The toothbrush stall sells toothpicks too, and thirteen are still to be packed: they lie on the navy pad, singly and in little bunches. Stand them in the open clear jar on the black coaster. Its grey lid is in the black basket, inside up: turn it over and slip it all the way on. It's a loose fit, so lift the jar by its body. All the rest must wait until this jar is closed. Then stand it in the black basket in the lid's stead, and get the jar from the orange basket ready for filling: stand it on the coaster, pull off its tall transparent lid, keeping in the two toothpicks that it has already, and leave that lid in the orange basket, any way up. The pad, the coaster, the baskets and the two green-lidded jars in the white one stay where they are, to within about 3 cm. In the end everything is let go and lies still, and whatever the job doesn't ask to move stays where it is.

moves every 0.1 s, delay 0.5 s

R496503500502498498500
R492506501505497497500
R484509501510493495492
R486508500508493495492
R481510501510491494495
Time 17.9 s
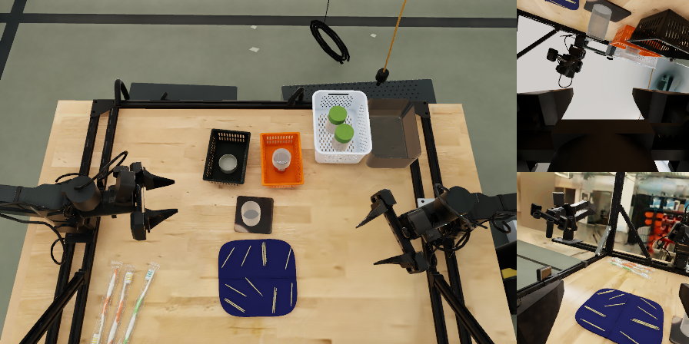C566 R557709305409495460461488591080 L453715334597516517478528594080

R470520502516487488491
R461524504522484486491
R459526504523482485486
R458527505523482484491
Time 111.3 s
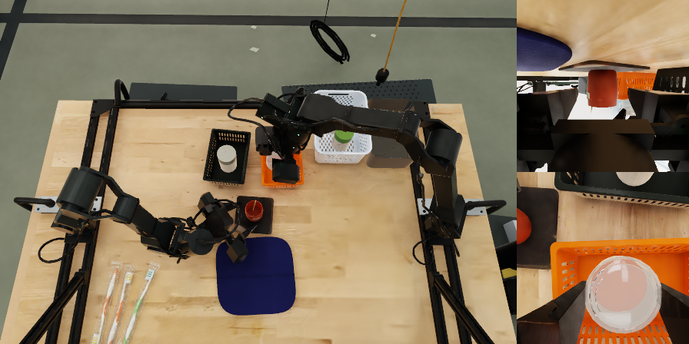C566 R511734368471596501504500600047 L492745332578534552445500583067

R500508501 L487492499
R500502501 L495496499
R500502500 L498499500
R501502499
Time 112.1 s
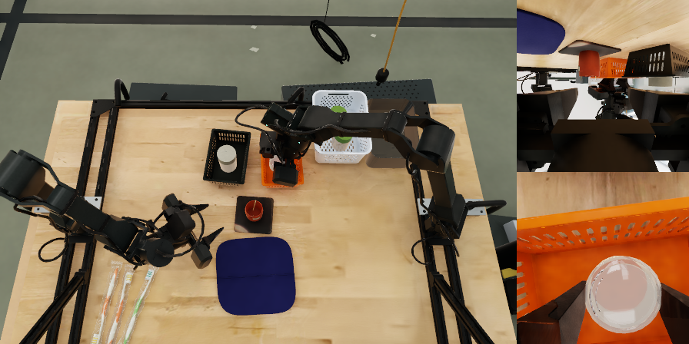C566 R513750372471596503511500599047 L474735328578534552444500583067

R500501500500500500514
R500501500500500500511
R501500501500500500508
R500499500
R499493500
R499488500
R503475499
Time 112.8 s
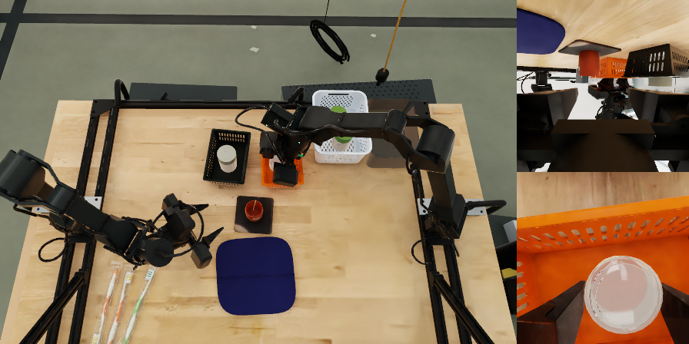C566 R513750372471596503511500599052 L474735328578534552444500583067

R506467497
R513462494
R520464491
R524472490
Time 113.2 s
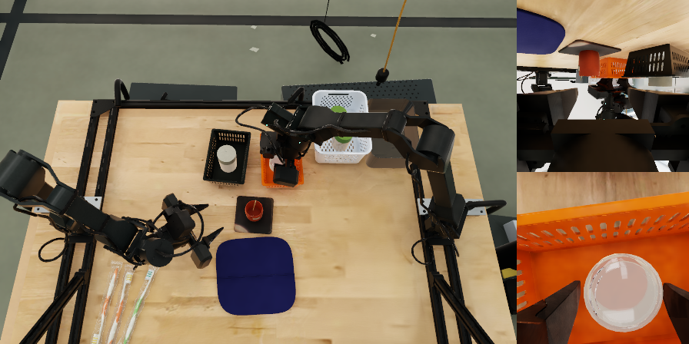C566 R514749372471596503511500599056 L474735328578534552444500583067

R525479489
R518488491
R511491495
R505496498
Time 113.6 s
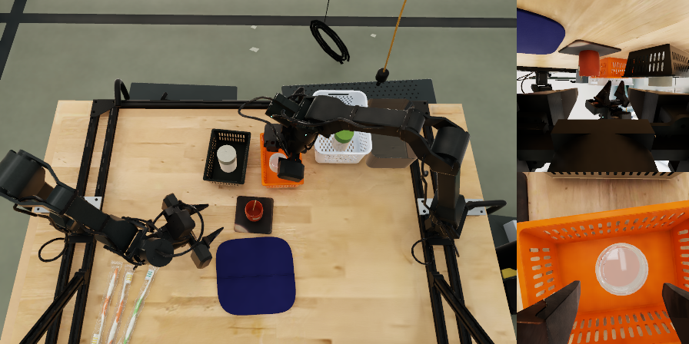C566 R517736371471596503511500599056 L474735328578534552444500583067

R502498500
hold
hold
hold
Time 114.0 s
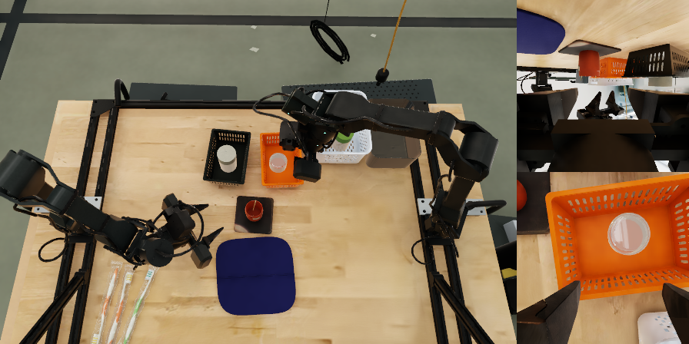C566 R525728367471596503511500599056 L474735328578534552444500583067

hold
hold
hold
hold
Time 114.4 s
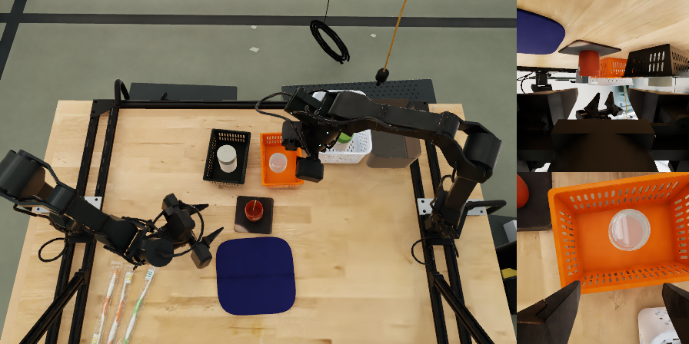C566 R526728367471596503511500599056 L474735328578534552444500583067

hold
hold
hold
hold
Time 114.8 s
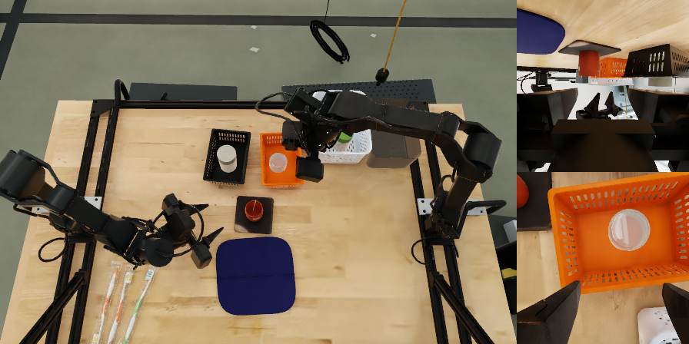C566 R526728367471596504511500599056 L474735328578534552444500583067

hold
hold
hold
hold
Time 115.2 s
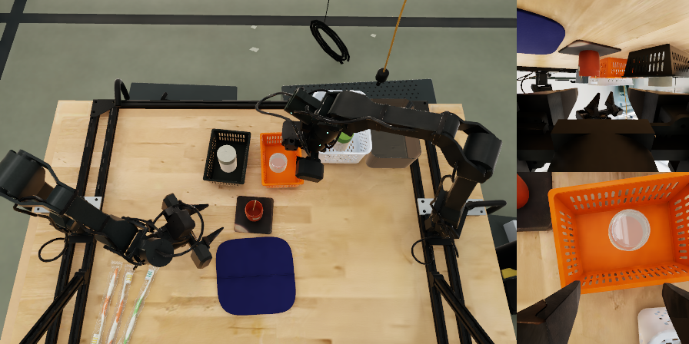C566 R526728367471596503511500599056 L474735328578534552444500583067

done
